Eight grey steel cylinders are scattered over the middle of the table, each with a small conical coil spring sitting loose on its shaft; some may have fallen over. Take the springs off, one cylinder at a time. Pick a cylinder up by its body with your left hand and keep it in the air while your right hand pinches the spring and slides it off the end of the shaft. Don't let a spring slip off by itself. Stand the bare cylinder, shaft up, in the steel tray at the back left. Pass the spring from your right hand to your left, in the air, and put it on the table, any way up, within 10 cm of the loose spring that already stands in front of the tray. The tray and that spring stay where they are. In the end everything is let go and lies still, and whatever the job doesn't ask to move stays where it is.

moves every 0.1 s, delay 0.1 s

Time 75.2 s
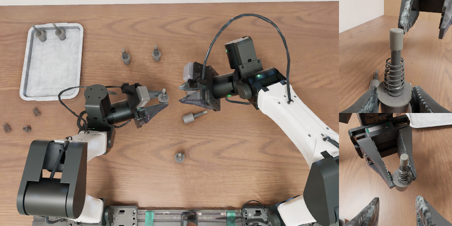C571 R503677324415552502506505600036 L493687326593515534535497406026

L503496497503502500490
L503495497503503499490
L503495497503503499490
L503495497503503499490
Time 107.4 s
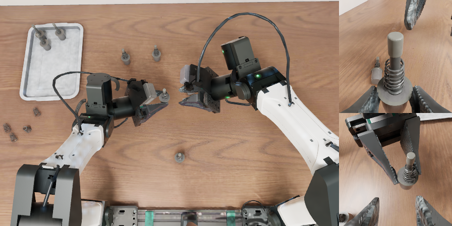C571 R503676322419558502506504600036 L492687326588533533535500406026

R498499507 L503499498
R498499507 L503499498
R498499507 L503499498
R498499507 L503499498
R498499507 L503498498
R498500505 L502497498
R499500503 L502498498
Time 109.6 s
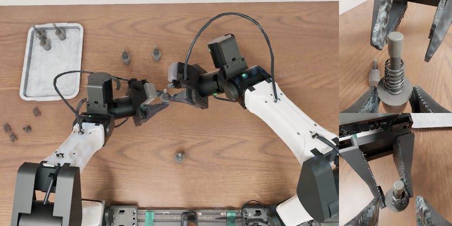C571 R494678326418557504504499600036 L493687325589533531533499406026

R494503502496503500500
R501500502498503500500
hold
R502501500
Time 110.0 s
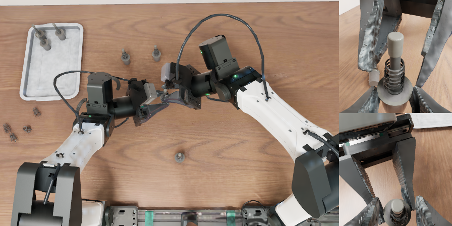C571 R491679326418557503505502600036 L493687325589532531533499406026

hold
R502500500
R502500499
R502500499
R502500499
R502500499
R502500499
R502500499
R501500500500500500487
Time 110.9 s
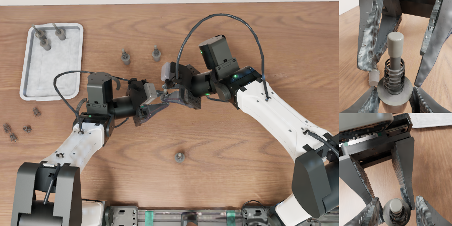C571 R491679326418557504506503600036 L493687325589532531533499406026

R500499500500500500487
R500499500500500500479
R500499500500500500484
R500498500500500500492
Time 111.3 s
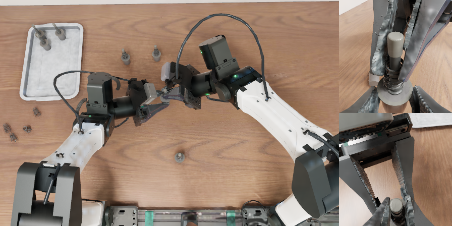C571 R491679326418557504506503600016 L493687325589532531533499406026

R500498500500500500494
R501486499502500501494 L500499501501500500490
R502473497503500501494 L500498501503500500490
R502465497503500502490 L500504499501500500490
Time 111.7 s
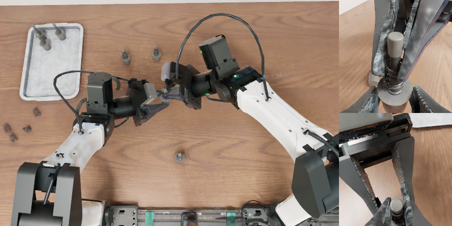C571 R491679326419558503506504600015 L493686325590532530532499405026

R501457498505499503490 L498510497499499500490
R501454499505499503490 L497513497
R501455499505499503490 L497516496497498501490
R501456498505499503490 L496519496496498502490
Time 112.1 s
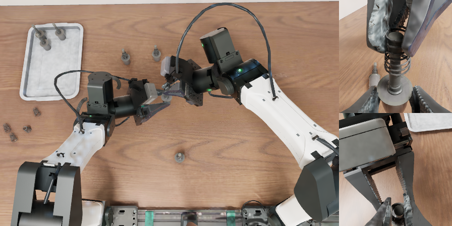C571 R492671325419559503507504600014 L494686325590530530531501405026

R501457498504499503490 L496519495496498502490
R508459500504498505490 L479517505497492501490
R514461502505496507490 L462515514498486501490
R501480503495498507490 L438510531500477503490
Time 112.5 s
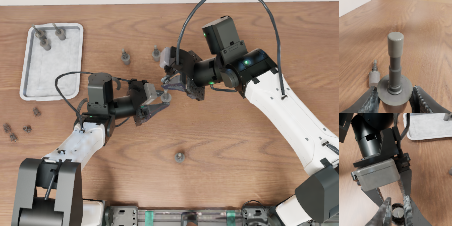C571 R493660325418558503506504600014 L490687328589531535536500407026

R485496505486501507490 L425505543501471504490
R472508507474506507490 L420505545501469504490
R468518510465511506490 L420504544501470504490
R468516510460513506490 L421506539500471502490
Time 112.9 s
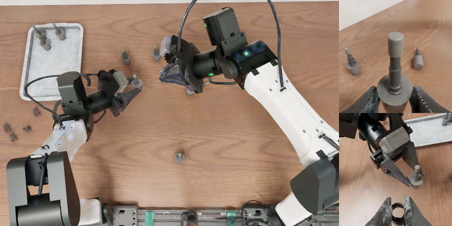C571 R489660329415553500510516598014 L469688339576532556559502419026

R468511510459515506490 L421508537499471501490
R468509511459515506490 L420509536499471500490
R468511510458515506490 L419510536498471500490
R468514511457515505490 L418510535498470500490
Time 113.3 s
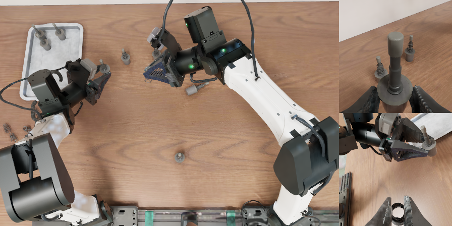C571 R479665334412548496523549584014 L445689351557531576579504439026

R467515511456515505490 L417510534499469500490
R462520518457518504490 L417509533499469499490
R459525524458520502490 L416511533499468499490
R456527524464517501490 L418512534499469499490
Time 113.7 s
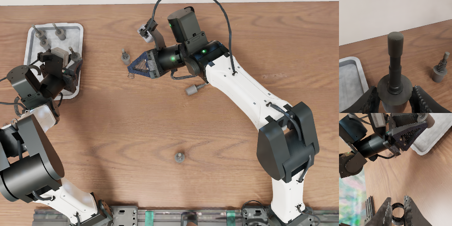C571 R465670341408539495532580551014 L418692364532530590594503466026

R456528524471514500490 L420513535499470499490
R462521520482509499490 L439519541499475499490
R469515517490506499490 L456523547500479500490
R482508511496503499490 L474530546499485500490
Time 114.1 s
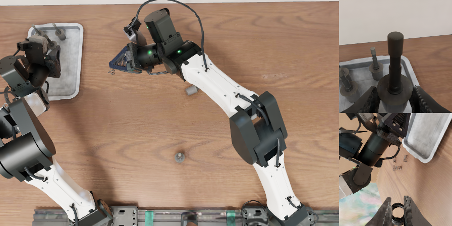C571 R453677347408538496536589529014 L401696377513530595599502485026

R492505506498502499490 L487534544499489500490
R498505504 L489538530498490501490
R498505503 L485540518496488502490
R498506503 L493526506497495500490
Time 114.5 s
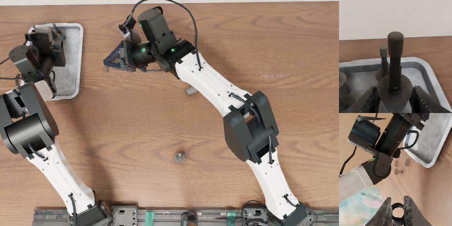C571 R450677349408538496536589526014 L399709390507533594600501492026

R499507502 L505510502500503498490
R499508502 L507498502502504499490
R499509502 L505497502502503500490
R499509502 L501498501
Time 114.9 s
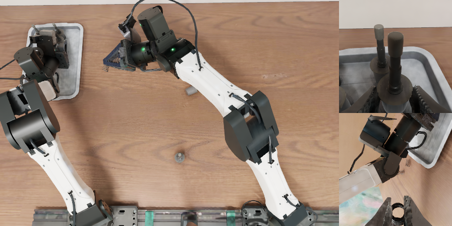C571 R450677349408538497536590526014 L400712390509534594600499491026

R499509502 L498498501
R499509502 L497499501
R499507502 L497499501
R499504501 L496499501
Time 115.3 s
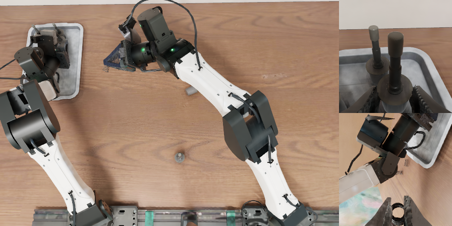C571 R450678349408539497537589526014 L401712390511533594599498489026

L496499501
L496499501
L496499501
R499498500 L496499501
L496499501
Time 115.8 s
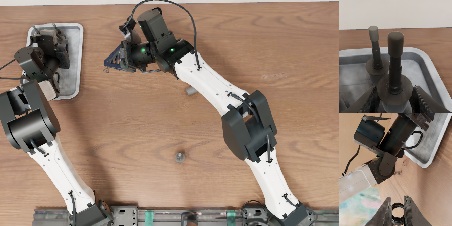C571 R450679350408539497537589525014 L401712391511533594599498489026

L497500501
L497501500
L497502500
L497510501501499501490
L497518501
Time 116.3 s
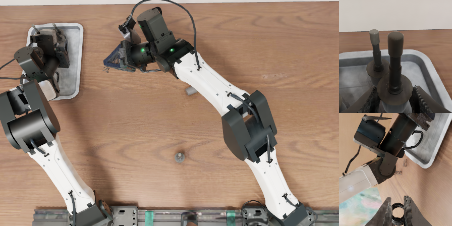C571 R449679349408539497537589525014 L401711391510532594599499489026

L497519500500499500517
L498516498498499499517
L498506499499499500515
L499504499
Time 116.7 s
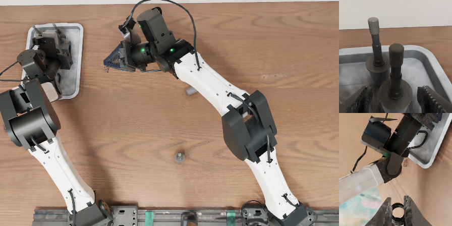C571 R449679349408539497537589526014 L401714392510530595599500489041

L493493486500498498500
L487480475501496498500
L499469459502499497500
L507454449504501498500
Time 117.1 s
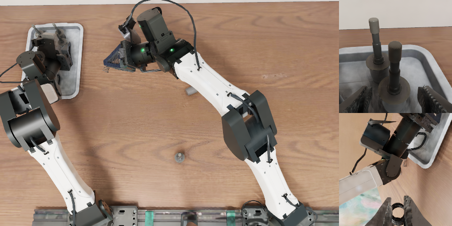C571 R449679349408539497537589526014 L400713388510530595599499490042

L522452440503506500500
L534460434500510502500
L541471430498512502500
L544477428498512502500
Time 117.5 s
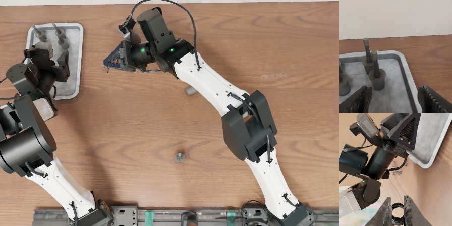C571 R449679349408539497537589526014 L408698371516527595599499484042

L547481428498513501500
L549484428498513501500
L550486429499514501500
L550487429499514501500
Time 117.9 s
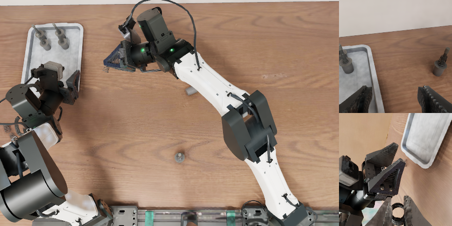C571 R449679349408539497537589526014 L425689346530529591595499469042

L555490442499515501500
L559491455500516501500
L544492488501511500500
L529493513501507499500
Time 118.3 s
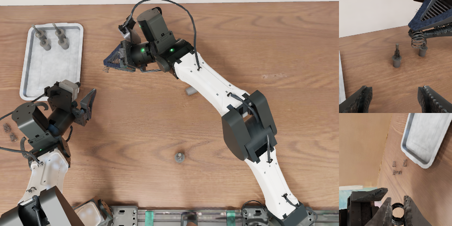C571 R449679349408539497537589526014 L439682333541528587590501457042

L511500516
L500503510497498498500
L497506502497496499500
L497506501498497499500
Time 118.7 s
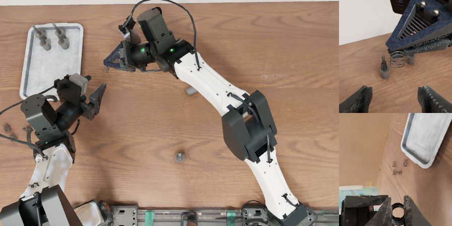C571 R449679349408539497537589526014 L445680337547526584587501451042

L497506500498497499500
L498508499497497499500
L498508499497497499500
L498508499497497500500
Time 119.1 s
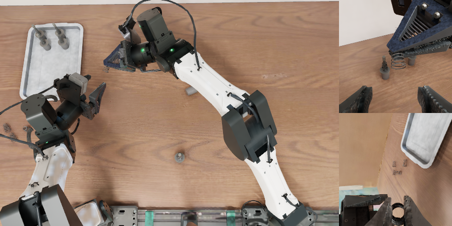C571 R449679349408539497537589526014 L445680337547525585587501452042

L498508499497497500500
L498508499497498500500
L498508499497498500500
L498507499497498500500
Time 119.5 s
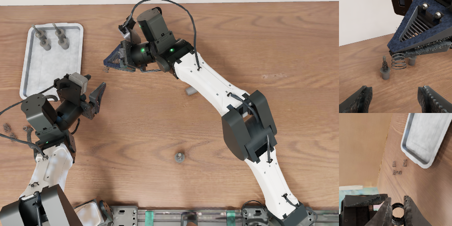C571 R449679349408539497537589526014 L445680337546525585588501452042

L498507499497498500500
L503507509496497500500
L509508519495495500500
L511506525496494500500
L507502526498492501500
L503501517498494500500
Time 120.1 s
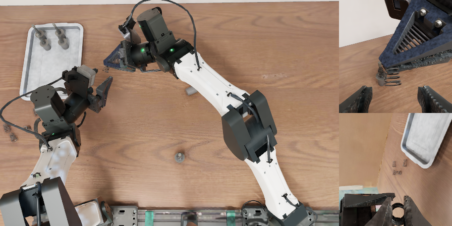C571 R449679349408539497537589526014 L450679343547526584587501451042

L501503507498497499500
L499506501497498499500
L498507500497498499500
L498506500498498499500
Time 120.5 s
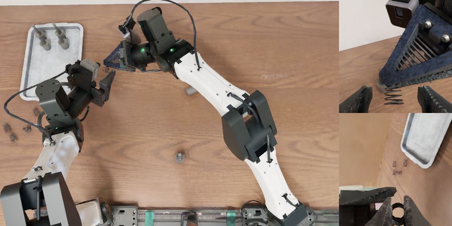C571 R449679349408539497537589526014 L451678346546526585588501452042

L498507499498498499500
L498507499498498499500
L499508499497498499500
L499509498497498500500
L499508498497498500500
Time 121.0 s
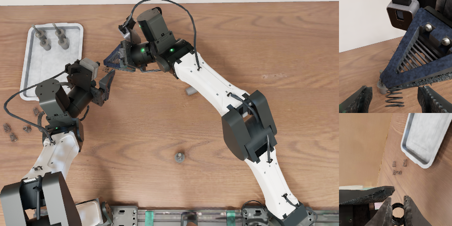C571 R449679349408539497537589526014 L451678346546525585588501452042

L498508499497498500500
L498508499497498500500
L498508499497498500500
L498508499497498500500
L498508499497498500500
L496521494493495500500
L494534489489493500500
L497518494494497500500
L502497500501502499500
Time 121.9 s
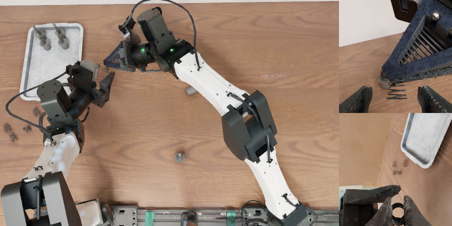C571 R449679349408539497537589526014 L450682345543530585590498456042

L503490502503503500500
L503491502503503500500
L502494501502502500500
L503497499
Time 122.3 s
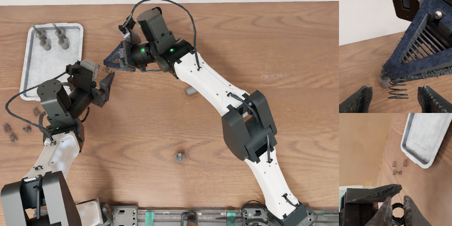C571 R449679349408539497537589526014 L450681346543529586589499455042

L502497499
L502497499
L503497499
L503497499
L502497499
L502497499
L502497499
L503497499
L503497499
L501499500501501500483
L500501500500500500483
L500501501500500500476
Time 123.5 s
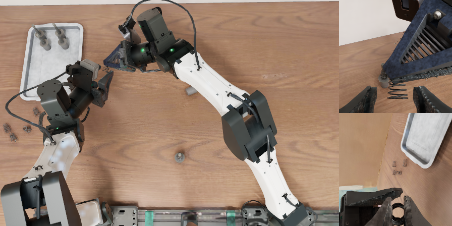C571 R449679349408539497537589526014 L450681346543529585589499455030

L500501501500500500484
L499500502500499500492
L499499502500499500492
R500499500500500500537 L499499502500499500492
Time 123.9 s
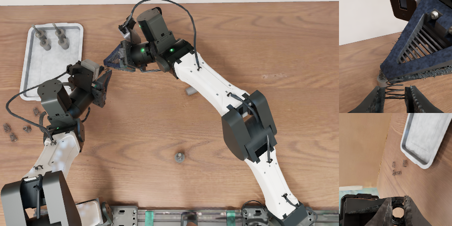C571 R449679350408539497537589526014 L451681346544529585589499454018

R501499500500500500537 L498499502
R501499500500500500523 L492507484501500501490
L485516467
R518474504503498503494 L470524451499494501490
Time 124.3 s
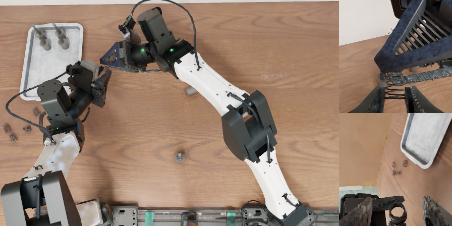C571 R449679350408539497537589526050 L450682345543529585589499455018

R535449507506496506494 L461522445497488501490
R554446505509496505489 L453517447497482501490
R570443506513497505492 L449516449497479501490
R575455495521499500500 L447518450496477501490
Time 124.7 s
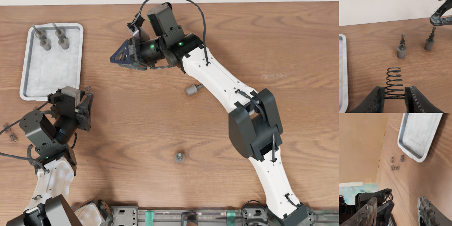C571 R462674352409541496538589526037 L431689327524533591597497476018

R572475485527499496500 L447519450495477501490
R570491474530498492500 L447518451495477501490
R571497471532497491500 L448518452495477501490
R574497470533496490500 L444514454496478502490
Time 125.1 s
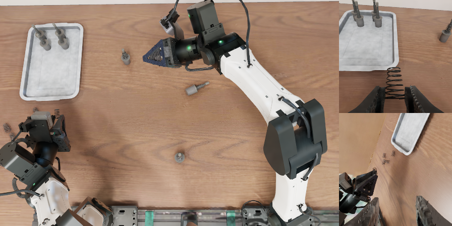C571 R482671346411545503542580542037 L413693313498539592600495504018

R577496470533496490500 L440509455496478504490
R577497469534496489500 L436513453493475504490
R575499468534495489500 L431513451491473505490
R571497465533494492500 L437525460486476502490
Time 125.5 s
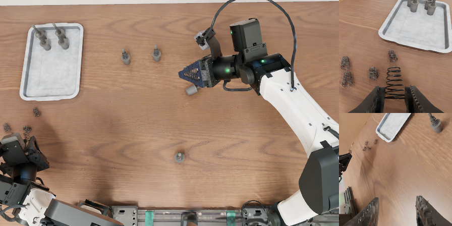C571 R507671336416551515548561563037 L391698298471544585594497534018

R567495462533492494500 L443534470483479499490
R566496462533491494500 L461544493480488496490
R565497463533491493500 L475549509477494493490
R559497467533492493500 L484541516481497492490
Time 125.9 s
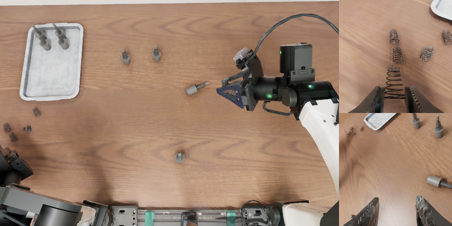C571 R531671326420553528551537578037 L376710292461560570587499550018

R553497470533492493500 L487532514485497492490
R541493475532492495500 L490518504491496495490
R532489478531491497500 L494509499495496498490
R515496490518493496500 L497504496497497499490
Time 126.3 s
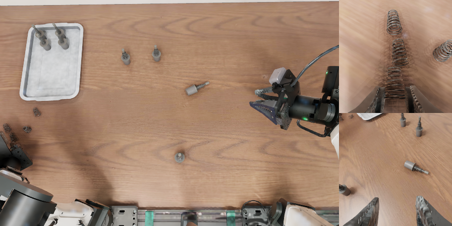C571 R550670318423550540551511585037 L372719297466572561587499550018

R502504501505495495500 L499503498
R497505502499497497500 L500502499
R499503502 L501503498
L501503498
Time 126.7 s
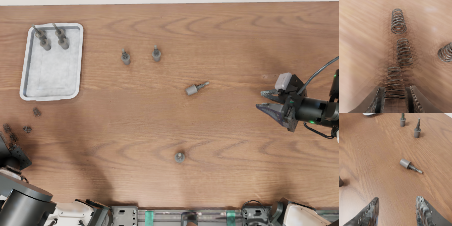C571 R553671318423550540548503588037 L372719297465573559586500551018

R499497499 L501503498
R499498498 L501503498
R499498498 L501503498
R499498498 L501503498
R499497498 L501502498
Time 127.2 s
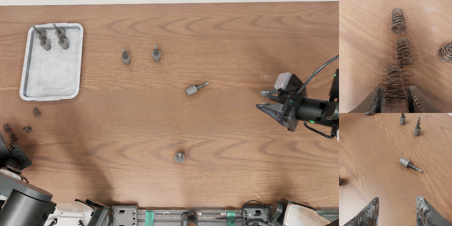C571 R553672318424551540548503588037 L372719296465573559586500551018

R499497498 L501502499
R499498498
R499498499
R499497499
R499497499
R499497499 L500500500500500500515
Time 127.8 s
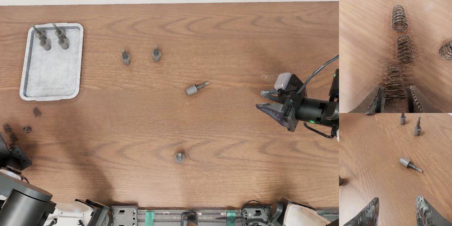C571 R553672318424551540548503588037 L372720296465573558586500552018

R499498499 L499500500500500500515
R499497499 L500500500500500500511
R499498499
R500498499 L501478498504501502500
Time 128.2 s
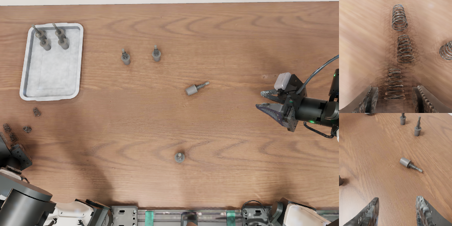C571 R553672318424551539547503588037 L372720296465573558586500552031

R500498499 L502456495508501503500
R500498499 L523449508512506504500
R500497499 L542452520514512504500
R500497499 L562475534514517501506
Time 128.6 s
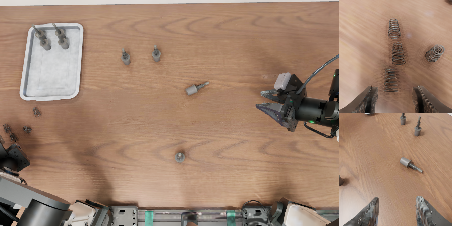C571 R553672318424551539547503588037 L375710296465570562587499550031

R500498499 L574494543513520498506
R500498499 L570502544511517499506
R500497499 L564504540509514500500
R500497499 L563507537508513499505
